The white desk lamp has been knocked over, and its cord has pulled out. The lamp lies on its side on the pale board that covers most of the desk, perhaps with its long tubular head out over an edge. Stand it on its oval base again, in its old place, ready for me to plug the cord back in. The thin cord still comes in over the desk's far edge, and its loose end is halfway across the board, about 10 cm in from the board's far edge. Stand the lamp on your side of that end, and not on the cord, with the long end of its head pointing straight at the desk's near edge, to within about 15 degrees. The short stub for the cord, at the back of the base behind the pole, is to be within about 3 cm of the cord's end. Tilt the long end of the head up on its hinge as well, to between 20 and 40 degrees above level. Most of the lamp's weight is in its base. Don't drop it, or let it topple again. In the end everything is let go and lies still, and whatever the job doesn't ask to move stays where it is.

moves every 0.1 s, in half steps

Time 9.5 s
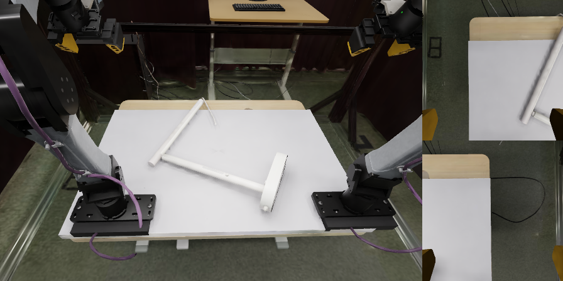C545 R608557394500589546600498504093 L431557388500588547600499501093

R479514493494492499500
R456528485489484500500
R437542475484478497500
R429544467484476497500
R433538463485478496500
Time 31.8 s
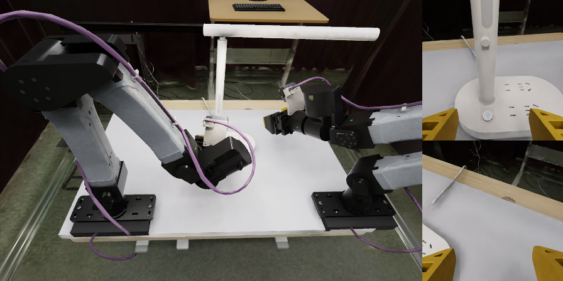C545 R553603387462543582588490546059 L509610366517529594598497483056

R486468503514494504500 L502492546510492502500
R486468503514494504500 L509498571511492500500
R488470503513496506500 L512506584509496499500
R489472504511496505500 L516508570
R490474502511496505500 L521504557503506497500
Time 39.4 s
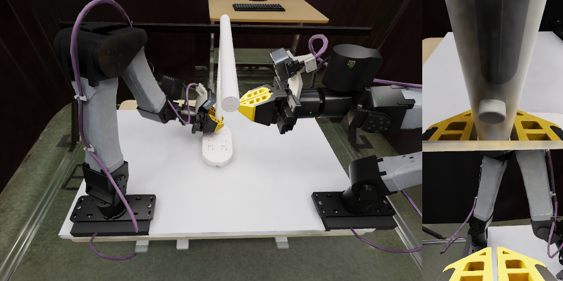C545 R515560337400505497498502600000 L515613387597525501501501400021

R498478495504498506500 L499506493
R500482496502498505500 L499506493
R499490497 L499506493
L499506493
L499506493
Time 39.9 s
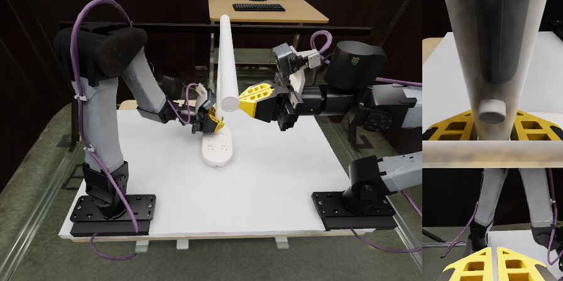C545 R515557336400503497497501600000 L515613386597525501501501400021

L499506493
L498506495
L499506497
L498506499
L498506499
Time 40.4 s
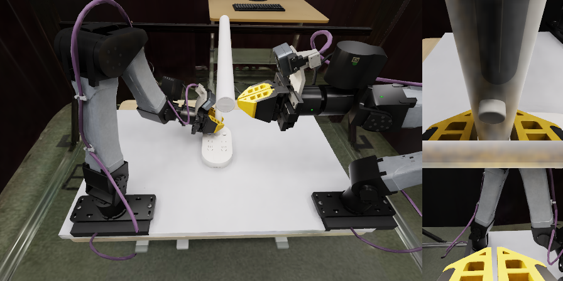C545 R515557336400503497497501600000 L515613386597525500500500400021

L498506499
L498506499
L498504499
R483500499 L498506499
R466498498 L498506499
R439494500502504501500 L497506501
R424488504504510502500 L497504501
R432466512503516503500 L498506499
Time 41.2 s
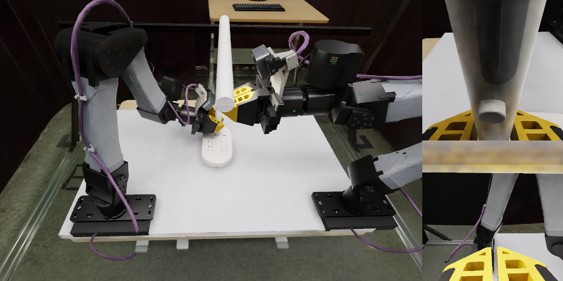C545 R504558333400505492492502600000 L515613386597525500500500400021

R450442520504522506500 L500506500
R477426523505522509500 L500506500
R492444525503520503500 L497504501
R499474523496516494500 L497504501
R499480522491514490500 L499504502
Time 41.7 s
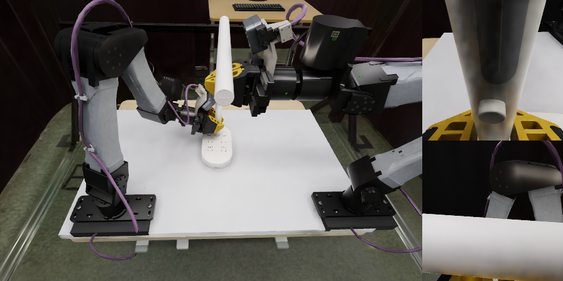C545 R499546333400501496496501600000 L515613385597525499499500400021

R501456522479512493500 L499504502
R502436527467512497500 L498504504
R502428531457512499500 L498504504
R504428532452512499500 L499504506
R505432539451510498500 L499504506
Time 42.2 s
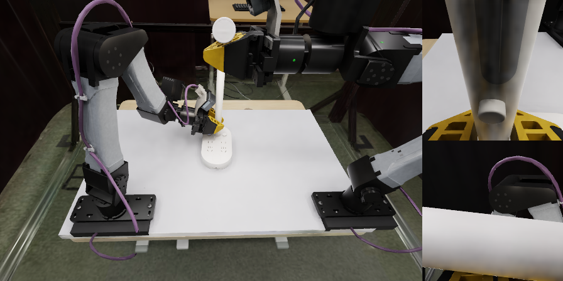C545 R499532334400501497498521598000 L515613385597524498498500400021

R505436544449510498500 L499504508
R505444544451508497500 L499506508
R505454544454506495500 L499504508
R503472538463506495500 L499504508
R503484534470506494500 L499504508
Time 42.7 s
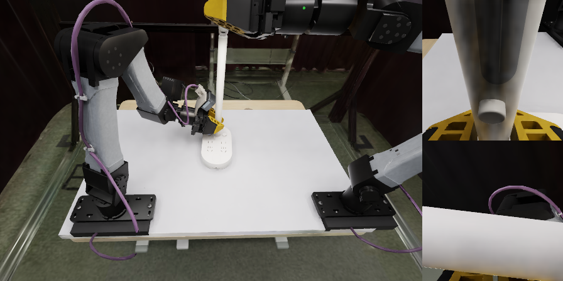C545 R499519339400500498498544590000 L515613385597524498498500400021

R505512519479506493500 L499504508
R505532509487506494500 L499504506
R518548499492508494500 L499504506
R528564490493508495500 L499504508
R554560491495508496500 L499504506
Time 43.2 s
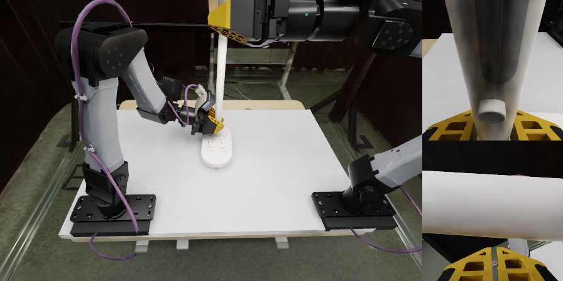C545 R501524337400502498499550586000 L515613385597524498498500400021

R570544495496510498500 L499504506
R573530503498510499500 L499504508501496503519
R565530506499510497500 L499504508501496503519
R548542510497510492523 L499504506501496503537
R538558514496508485523 L501496509495494502522
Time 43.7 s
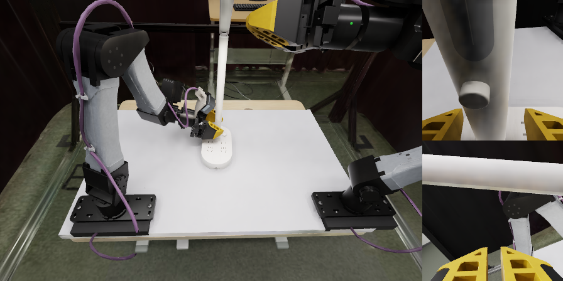C545 R514522334400494498495548587014 L514615384597526498497505400053

R529566514495508482540 L488486512492492499528
R527566514493508482524 L474478515491490496517
R522562509495506482536 L452468514490488493526
R515558511494506484524 L442454514491486490517
R508556512494504484512 L444442509493490486510
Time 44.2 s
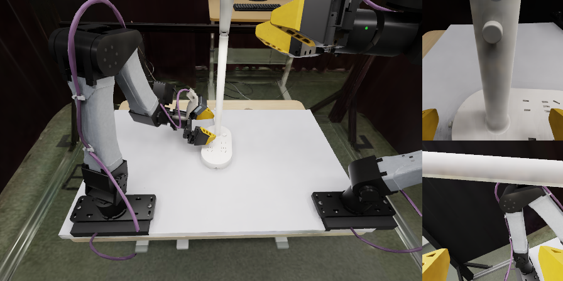C545 R519523334400495500497549587069 L506616386596526505504503400091

R504558511495504482500 L457436503496496483500
R503556512494504484500 L469442502496498485500
R504554511494504484524 L472448499495500487500
R505552509494504484524 L477452497495500487500
R502552510494504484513 L481454498495500487500
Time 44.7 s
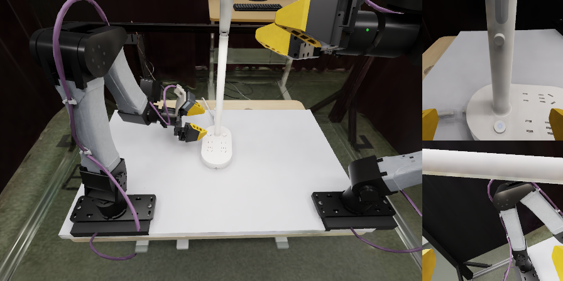C545 R520524334400496500498549587092 L500612386597522509508504400092

R502552510494504484500 L484456497492500488500
R502550510495504487500 L485454500494500489500
R502550510495504487500 L484450502497500488500
R502550510495504487500 L485454500496500489500
R501548509495504487500 L490460498493500491500
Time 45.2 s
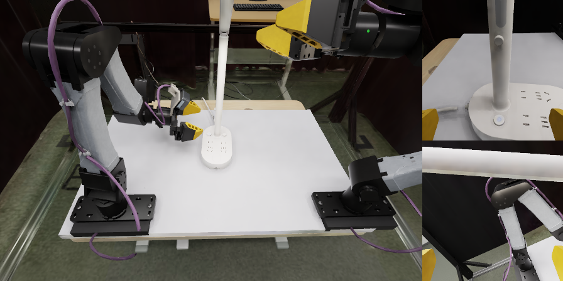C545 R520524334400496500498549587092 L497610386597520510509504401092

R500548511495504487500 L494462498493502491500
R500548511495504487500 L498464499493502491500
R500548511495504487500 L499464502494502493500
R500548511495504487500 L499464502494502493500
R500548511495504487500 L498464504494502493500
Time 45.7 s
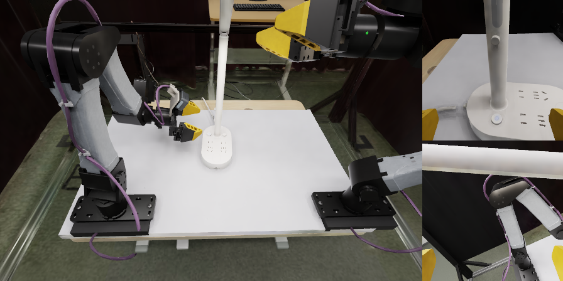C545 R520526335400497501499549587092 L496610385598520510509504400092

R501542509495502487500 L498462504495500491500
R500526504495502491500 L499462506495500491500
R502514501 L499462506495500491500
R501508498 L499462506495500491500
R501506498 L499460506495500491500
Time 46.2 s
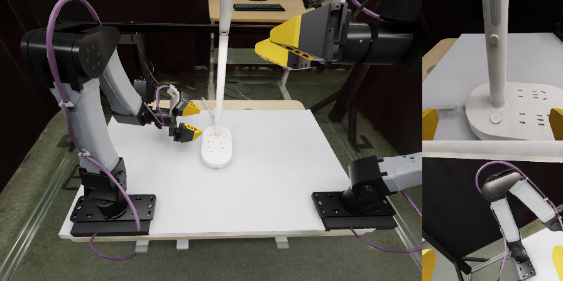C545 R520530336400501502502551586092 L496611385598520509509504400092

R500506500 L499460506495500491500
R500506500 L499462506495500491500
R500506500 L499460506495500491500
R500506500 L499460506495500491500
R500506500 L499460506495500491500
R500504500 L499460506495500491500
L499462506495500491500
L499466506494500493500
L499476506493500495500
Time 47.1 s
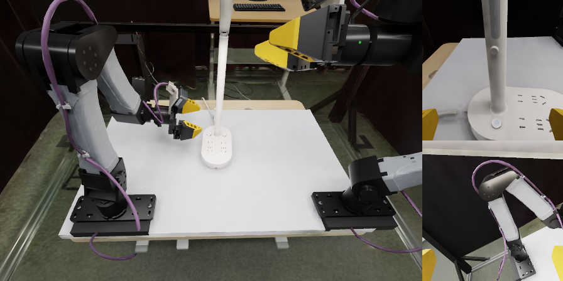C545 R520530336400502502503551586092 L496608385598518509508505400092

L499482506493500497500
L499484506493500497500
L499486506493500497500
L501486507493500497500
L501486507493498497500
L501486509493498497500
L501486509493498497500
L499486506493498497500
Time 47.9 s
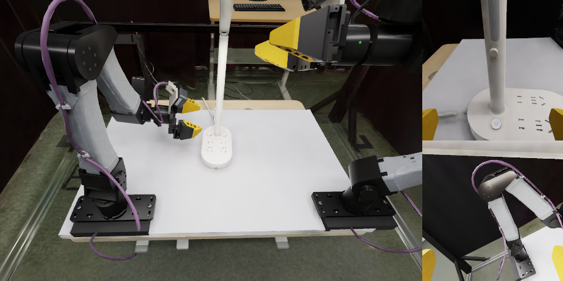C545 R521530336400502502503551586092 L496607385598517509508505400092

L499486506493498497500
L499488506493498497500
L501488507493498497500
L499488506493498497500
L499488506493500497500
L499488506493500497500
L499488506493500497500
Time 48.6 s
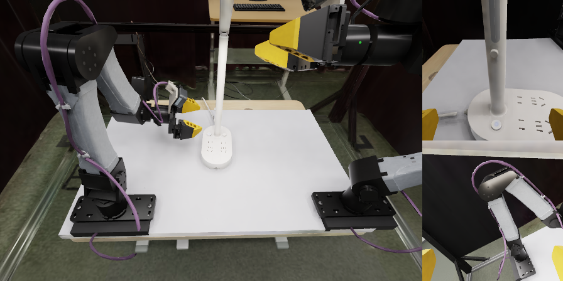C545 R521530336400502502503551586092 L496607385598517509508505400092

L499488506493498497500
L501490507492498499500
L501490507492498499500
L499490506492498499500
L499490506492498499500
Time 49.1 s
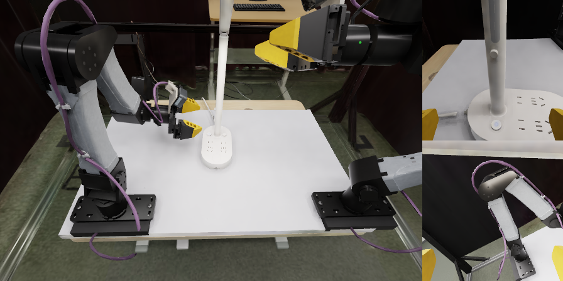C545 R521530336400502502503551586092 L496607385598517509508505400092

L501490507492498499500
L499490506492498499500
L501490507492498499500
L501490507492498499500
L499490506492498499500
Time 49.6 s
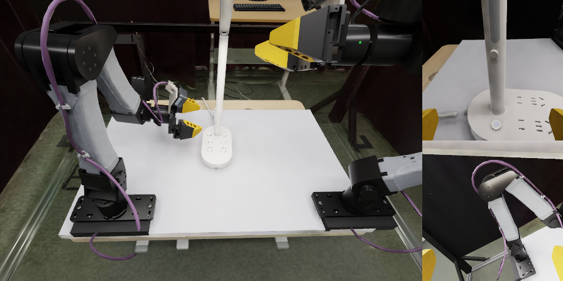C545 R521530336400502502503551586092 L496607385598517509508505400092

L499490506492498499500
L501490507492498499500
L501490507492498499500
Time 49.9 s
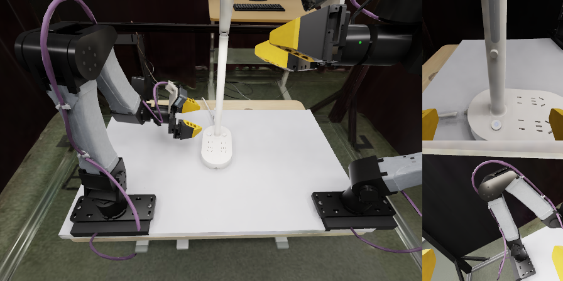C545 R521530336400502502503551586092 L496607385598517509508505400092

L499490506492498499500
L501490507492498499500
done
